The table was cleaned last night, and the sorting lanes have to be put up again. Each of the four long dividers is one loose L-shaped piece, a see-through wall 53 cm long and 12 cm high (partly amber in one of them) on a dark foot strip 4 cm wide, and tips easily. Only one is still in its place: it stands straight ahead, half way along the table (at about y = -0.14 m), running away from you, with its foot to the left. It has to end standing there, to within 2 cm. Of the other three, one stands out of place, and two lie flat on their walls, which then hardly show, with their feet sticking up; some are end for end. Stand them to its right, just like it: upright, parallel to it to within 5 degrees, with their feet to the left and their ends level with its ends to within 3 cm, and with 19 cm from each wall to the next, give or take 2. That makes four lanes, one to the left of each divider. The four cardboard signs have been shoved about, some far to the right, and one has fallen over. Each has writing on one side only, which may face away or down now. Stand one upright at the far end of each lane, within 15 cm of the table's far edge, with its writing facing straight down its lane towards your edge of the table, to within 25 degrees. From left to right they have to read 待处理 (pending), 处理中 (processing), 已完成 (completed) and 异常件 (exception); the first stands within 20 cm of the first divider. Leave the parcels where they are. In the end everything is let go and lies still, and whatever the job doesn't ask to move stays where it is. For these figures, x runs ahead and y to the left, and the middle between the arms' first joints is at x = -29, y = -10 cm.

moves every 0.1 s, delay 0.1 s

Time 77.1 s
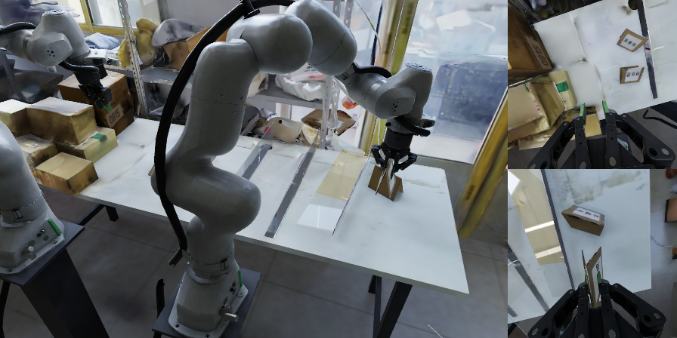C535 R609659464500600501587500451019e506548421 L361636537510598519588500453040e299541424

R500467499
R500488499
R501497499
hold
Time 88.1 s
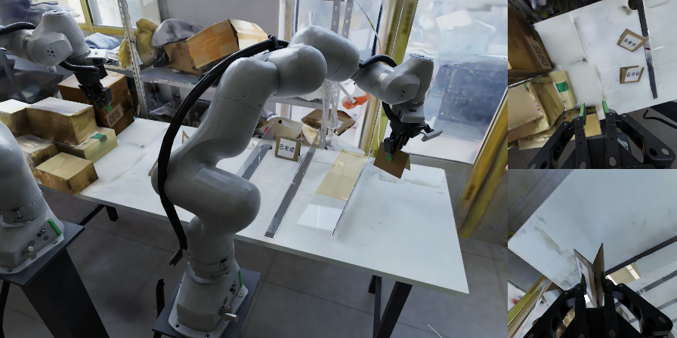C535 R623662493500600500421500439033e519569439 L361636537510598519588500453040e299541424

R500467499
R501488499
R501498500
R501502500
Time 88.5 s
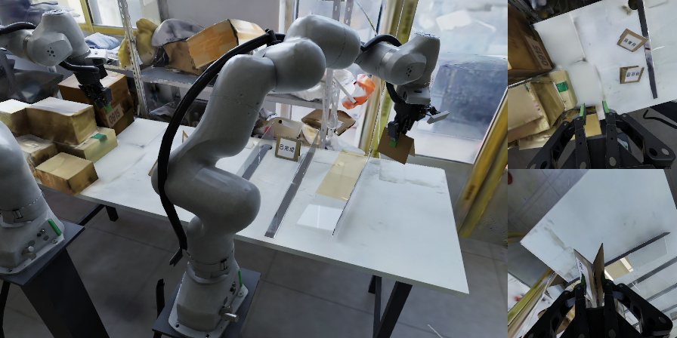C535 R622650492500600500421500439033e517566437 L361636537510598519588500453040e299541424

hold
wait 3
R487501509500488500490
R472500516500476500490
R457500524501469500490
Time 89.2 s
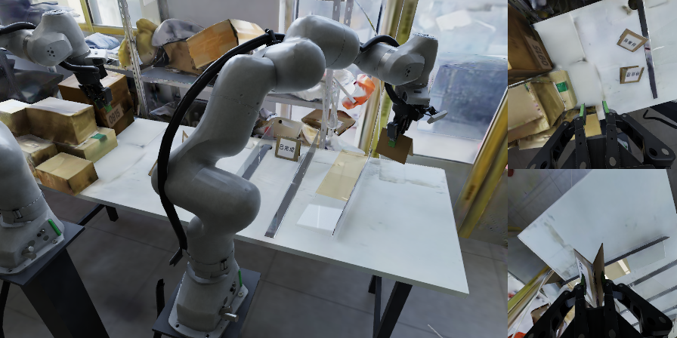C535 R620651495499600500429499429033e516565437 L361636537510598519588500453040e299541424

R453499523501465500490
R454501523500463500490
R455501524500463499490
R454501525500464499490
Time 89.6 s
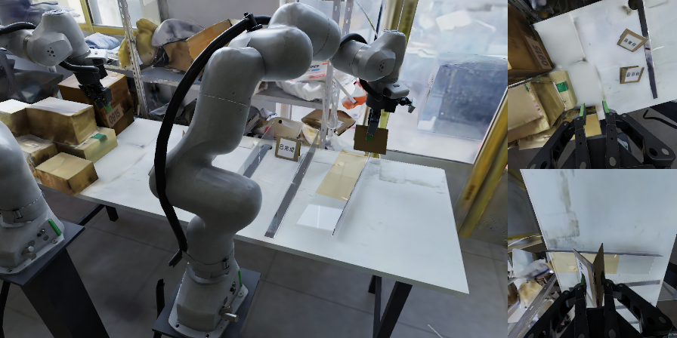C535 R601650506499600500474499403033e507557436 L361636537510598519588500453040e299541424

R454501523501464500490
R454501523500464500490
R455500524500464500490
R454500525500463500490
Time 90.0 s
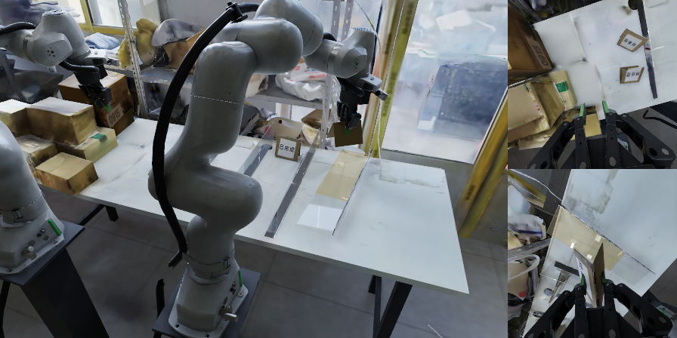C535 R582651517500600500528500404033e501553434 L361636537510598519588500453040e299541424

R454500525500463501490
R455501524500464500490
R455501524500464500490
R454500524501463500490
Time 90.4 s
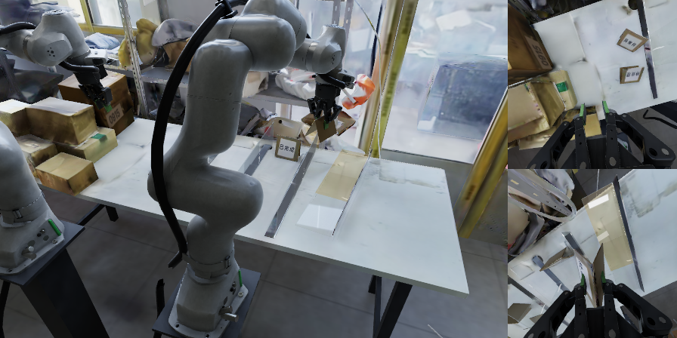C535 R562651528500600499575500434033e496551434 L361636537510598519588500453040e299541424

R455500524500464500490
R455500524500464500490
R454501525500463500490
R456500526500463501490
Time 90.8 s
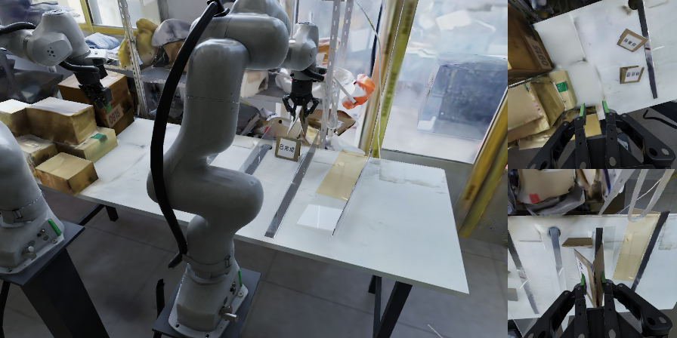C535 R543651539500600500599500483032e492551435 L361636537510598519588500453040e299541424

R457501526500464500490
R456501526500464500490
R455501526500464500490
R456500526499464500490
